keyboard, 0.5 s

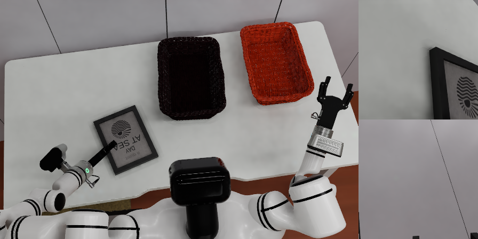R 474 1168 641, 32 -41 86, 95 16 -27, 62. L -236 1366 508, 32 65 69, 67 -67 32, 61. Camera 1402, 0 91 41, 100 0 0

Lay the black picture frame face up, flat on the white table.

L> a17 r38 s25
